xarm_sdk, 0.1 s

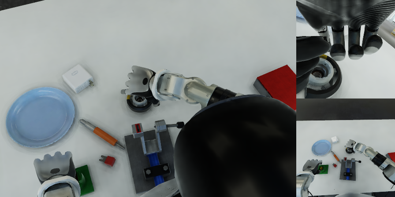R 364 -5 32, 15 -15 -98, -66 -75 2, 80, tips -15 -45 139, -18 -143 132, 5 -76 88, 19 -80 85, 30 -85 75. L 191 207 68, -1 0 -100, 100 8 -1, 38, tips -4 71 136, -5 122 135, 7 79 84, 22 81 85, 36 82 77. Camera -32 94 714, 48 -14 -86, -27 -96 0
right.set_servo_cartesian([364.2, -5.4, 31.8, 179.1, -12.1, -40.9])
right.set_gripper_position(807)
right.move_thumb(-14.9, -45.0, 138.7)
right.move_index(-18.1, -142.7, 131.5)
right.move_middle(5.1, -75.9, 87.6)
right.move_ring(19.2, -79.5, 85.5)
right.move_little(30.4, -85.1, 75.3)
left.set_servo_cartesian([190.7, 207.4, 68.0, -179.2, 0.1, 94.7])
left.set_gripper_position(378)
left.move_thumb(-4.2, 71.0, 136.2)
left.move_index(-5.3, 122.5, 134.8)
left.move_middle(6.7, 78.7, 84.4)
left.move_ring(21.6, 81.3, 84.8)
left.move_little(35.6, 81.8, 77.0)

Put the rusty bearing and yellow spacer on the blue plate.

right.set_servo_cartesian([364.2, -2.6, 46.5, 179.6, -11.3, -40.7])
right.set_gripper_position(846)
right.move_thumb(-14.9, -45.1, 138.7)
right.move_index(-18.0, -142.5, 131.6)
right.move_little(30.4, -85.1, 75.2)
left.set_servo_cartesian([190.7, 206.6, 57.2, -179.1, 0.0, 94.6])
left.set_gripper_position(360)
left.move_thumb(-4.2, 70.9, 136.2)
left.move_ring(21.6, 81.3, 84.9)
